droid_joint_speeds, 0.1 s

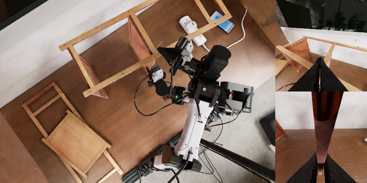R joints 43 113 52 39 47 15, 430 -20 117, 96 -11 -25, -10 -99 2, 10. L joints -54 113 118 -34 -73 -26, 410 -30 403, 92 36 -14, 36 -93 -2, 3. Camera 293 165 950, 8 -7 -99, -59 -80 1

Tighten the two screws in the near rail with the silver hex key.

[0.00, 0.00, 0.00, 0.00, 0.00, 0.00, 1.00, 0.01, 0.01, 0.00, 0.01, 0.01, 0.01, 1.00]
